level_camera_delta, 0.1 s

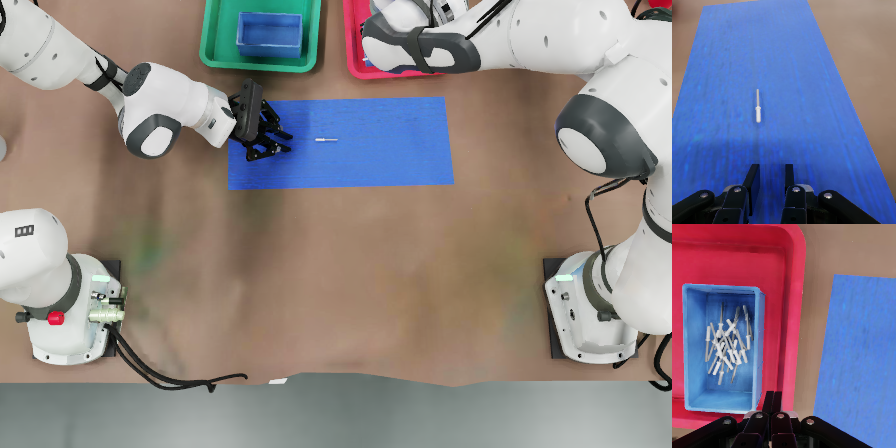R 92 1151 635, 0 100 2, 16 2 -99, 2. L -125 1240 472, 69 72 -7, -11 0 -99, 24. Camera 1257, -1 97 23, 100 1 0

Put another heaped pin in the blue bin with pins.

R516501538498499500498 L499502500499500501501
